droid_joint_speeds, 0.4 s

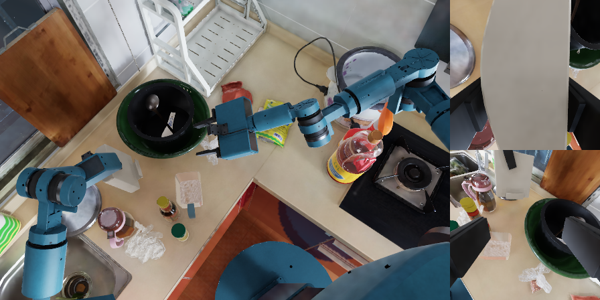R joints 164 -71 -6 101 32 -36 -140, 540 -9 282, 46 70 -54, 88 -45 15, 72. L joints -133 -82 128 -90 -38 94 -38, 622 242 237, 25 -32 -91, -15 -95 29, 48. Camera 207 139 1074, 32 -22 -92, -56 -83 0

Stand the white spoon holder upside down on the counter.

[0.00, 0.00, 0.00, 0.00, 0.00, 0.00, 0.00, 0.00, 0.12, -0.10, 0.20, 0.25, 0.48, -0.22, -0.10, 0.40]
